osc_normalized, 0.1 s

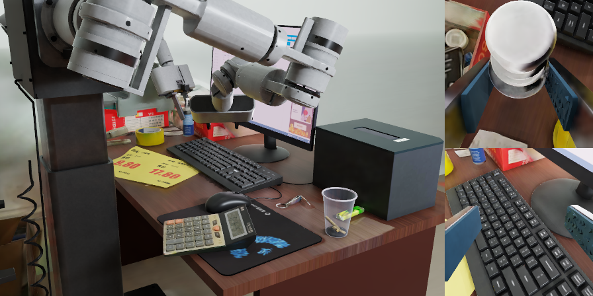R 437 89 134, 42 74 -53, 87 -49 1, 70. L 476 413 95, 15 -47 -87, -95 -32 2, 38. Camera -190 -1016 460, 47 83 -30, 87 -49 -1

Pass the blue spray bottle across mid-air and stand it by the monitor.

[0.000, 0.000, 0.000, 0.000, 0.000, 0.000, -0.49, -0.001, -0.002, -0.025, 0.000, 0.000, 0.000, 1.00]
